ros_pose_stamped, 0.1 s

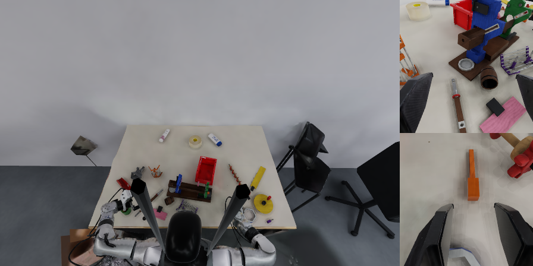R 296 -256 31, 75 -14 -65, -15 -99 3, 36. L 255 273 167, 58 -75 -32, -79 -61 1, 81. Camera -49 -47 1061, 65 3 -76, 6 -100 1
right_pose: {position: {x: 0.2955, y: -0.2563, z: 0.0315}, orientation: {x: 0.906, y: -0.064, z: 0.416, w: 0.046}}
right_gripper: {position: 0.0360}
left_pose: {position: {x: 0.2548, y: 0.2734, z: 0.1670}, orientation: {x: 0.730, y: -0.356, z: 0.522, w: 0.261}}
left_gripper: {position: 0.0812}

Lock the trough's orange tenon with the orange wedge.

right_pose: {position: {x: 0.3130, y: -0.2613, z: 0.0165}, orientation: {x: 0.906, y: -0.056, z: 0.417, w: 0.044}}
right_gripper: {position: 0.0364}
left_pose: {position: {x: 0.2548, y: 0.2734, z: 0.1670}, orientation: {x: 0.730, y: -0.356, z: 0.521, w: 0.261}}
left_gripper: {position: 0.0826}
